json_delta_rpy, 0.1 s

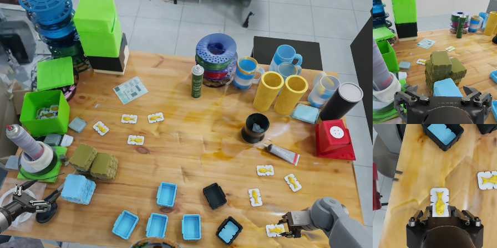R 267 -418 26, -3 21 -98, 99 17 0, 35. L 292 454 223, 75 -31 -59, -37 -93 2, 103. Camera 42 -43 1233, 48 3 -88, 10 -99 2

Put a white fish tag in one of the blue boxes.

{"right": {"position": {"x": -0.3, "y": 0.4, "z": -2.5}, "grip": 0.33}}
